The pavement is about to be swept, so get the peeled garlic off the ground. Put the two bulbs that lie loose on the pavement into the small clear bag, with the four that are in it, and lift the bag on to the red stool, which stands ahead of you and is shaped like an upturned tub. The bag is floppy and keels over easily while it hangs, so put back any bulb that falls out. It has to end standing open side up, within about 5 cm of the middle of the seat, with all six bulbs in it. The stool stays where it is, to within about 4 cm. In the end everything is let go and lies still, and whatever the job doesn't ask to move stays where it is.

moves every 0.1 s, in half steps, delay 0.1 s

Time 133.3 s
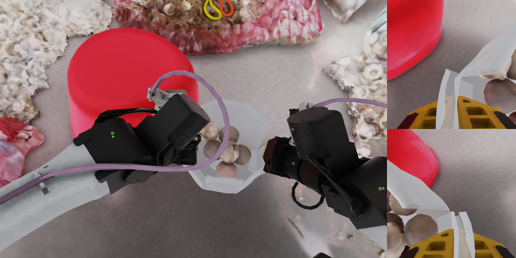C561 R548637316486578561596527488003 L502638321528579555596475487003

R423424594516512499500 L434426585510514497500
R413442606518512501500 L433442597516514493500
R408468609520512501500 L433466605518514493500
R408480611520512501500 L432472611524514491500
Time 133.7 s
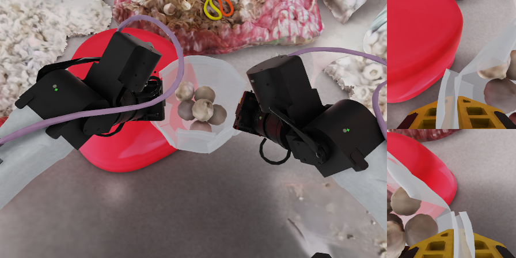C561 R533626332488574567596526489004 L487627337527575560596475488003

R410486610522512501500 L434478613527514489500
R414490610520514499500 L436484617527514489500
R416496610520514497500 L438486623527514489500
R422500612518516495500 L439488629529514487500
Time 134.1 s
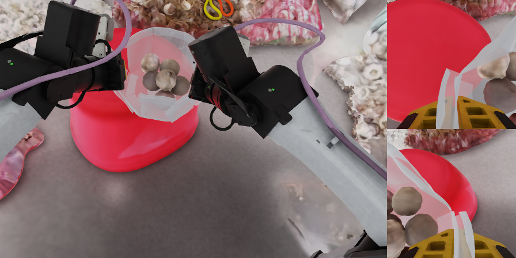C561 R514626349487568572596527491004 L468626353525570567596476490003

R420506614518516495500 L441494633529514487500
R418504616520514499500 L439490635533512488500
R433522599518512503500 L454510620529512489500
R450538582516510505500 L471528603524512491500
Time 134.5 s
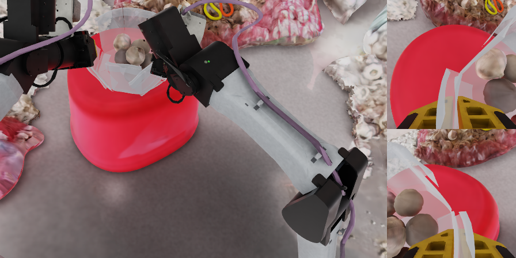C561 R496630366490563577596526491004 L450631371522566572597475493003

R479550551508510500500 L496542570516514491500
R498554532502508496500 L508552548508512490500
R507534518500508498500 L516530535508512490500
R511518515502506498500 L521512529508512492500
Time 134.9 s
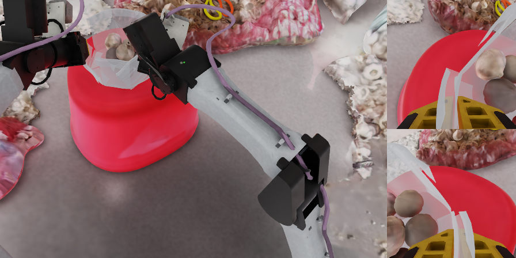C561 R490638373491561579596527490003 L445639378522564574596474493003

R511514511500506498500 L521514527506512492500
R511516511 L521514525506512492500
R512516509500506498500 L521514525506512492500
R512516509 L521514525506512494500
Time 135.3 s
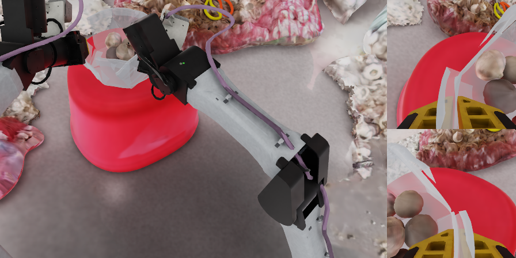C561 R490638373492560579596527490003 L444639378523563574596474492003

R510518508 L521514521504510494500
R510516505 L519510515502508494500
R508514502 L514506509502506496500
R506514500 L510500503
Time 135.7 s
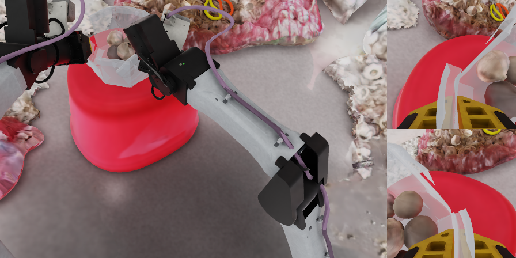C561 R491638374493559581596527488003 L446640381526561575596473489003

R504512500 L508500498
R502512498 L506502496
R500512498 L506504494
R500512498 L506504494
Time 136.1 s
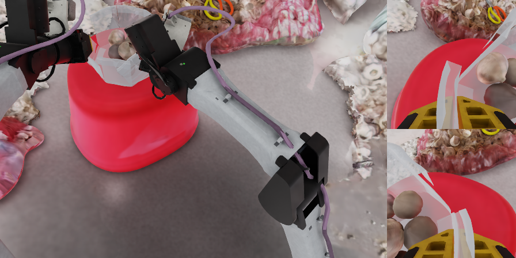C561 R492639375494559581595527488003 L446640382527560575595473488003

R500512498 L506504494
R500510498 L504504494
R500510498 L504504494
R500510496 L504504494
R502506496 L504504494
R502506496 L504504494
R502506496 L502504494
R502506496 L502504496
R502504496 L500504496
R502504496 L500504496
R502504496 L500504496
R502504496 L500504496
R500502496 L500504496
L500504496
L500504496
L500504496
L500504496
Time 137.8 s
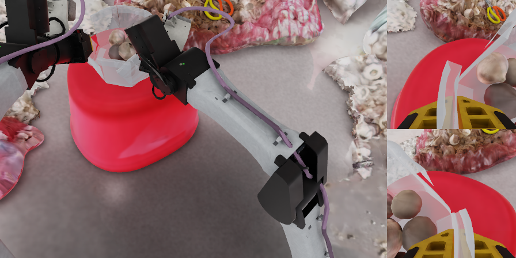C561 R492639375494559580595527488003 L446640382527560575595473487003

R500500498498500500538 L500504496496500500538
R500500498498500500538 L500504496498500500538
R494492504502498504521 L496500500500498502521
R478484505508496508500 L496496506
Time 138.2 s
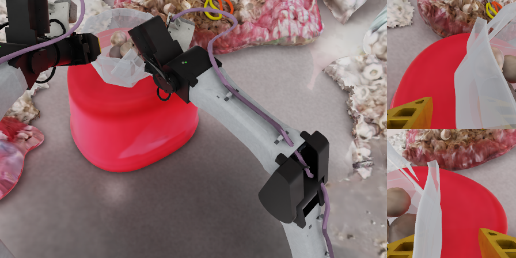C561 R495642374498563577596522485040 L447641381529562573595471487040

R476482505508496508500 L494492506
R478482507507496510500 L494492506
R489476489502498504500 L493484490498498502500
R500470470496500498500 L491478472492498502500
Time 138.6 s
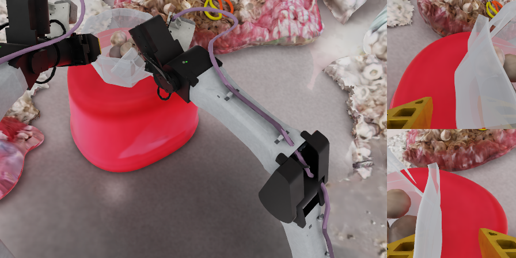C561 R495641375497563578596523485040 L447641380529562573595471487040

R502440452494502496500 L490446451492500502500
R503410438496502496500 L491406439496500502500
R512388430502504502506 L486366429506502500505
R524390423504504502506 L478354421510502501505
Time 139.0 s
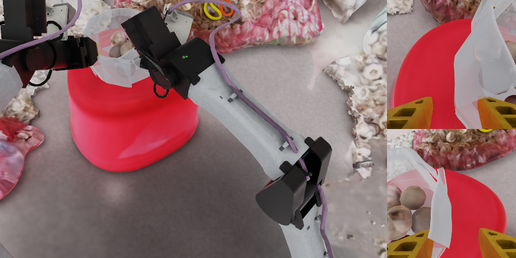C561 R493631369495562578596524487041 L446638375528567569595471489041

R548416414502506502513 L467380408510502501513
R567412405506506504510 L463410402508502500511
R571412411508506506510 L468442418506502500510
R562418429510504508505 L475464437504502502505
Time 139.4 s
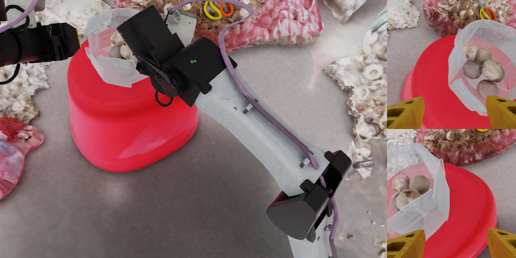C561 R496624358495564577597522488056 L441618362527561574595471489056

R540444460508504506500 L488486467
R525476479504504502500 L495500484
R514486491 L498504492
R512488491 L498502494
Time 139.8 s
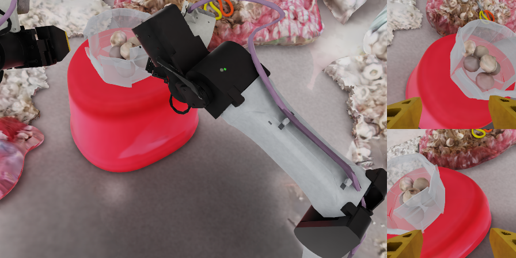C561 R501617352493562578596525489060 L439615357527560575595472489060

R512482491504504502500 L500500494
R512480491504504502500 L498500494
R510478493504504502500 L498498494
R510478493504504502500 L498496496
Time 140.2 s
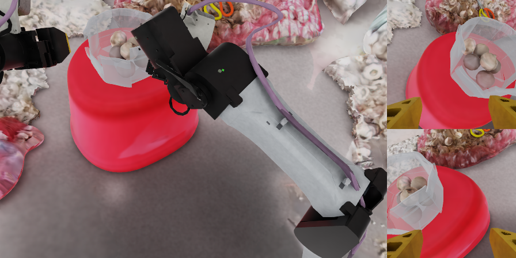C561 R501617352494562578596524488060 L439615357527561574595472488060

R510482493 L500494496
R508484494 L502494498
R504490498 L500494498
L500496498
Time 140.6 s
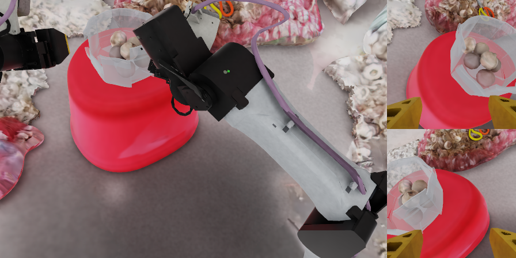C561 R502615351495560580596526487060 L439615356528561574595472488060

L500498500
R496502502
R496504502
R496506502
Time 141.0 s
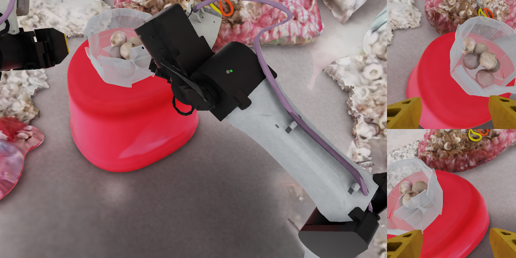C561 R503614350495560580596526487060 L439615356528561574595472487060

R496506502
R496506502
R496506502
R498506502
R498506502
R498506502
R498506502
R498504502
R498506502
R498504502
R498504502
R498504502
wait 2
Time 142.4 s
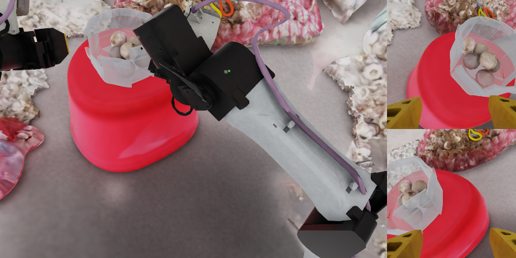C561 R502615351495560579596525487060 L439615356528561574595472487060

hold
hold
hold
hold
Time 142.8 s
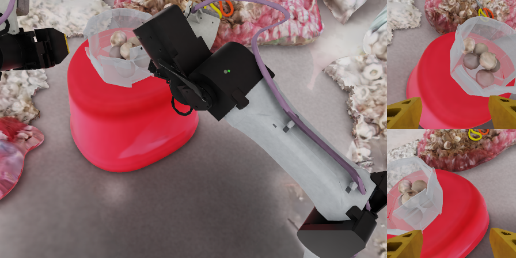C561 R502615351495561579596525487060 L439615356528561574595472487060

done
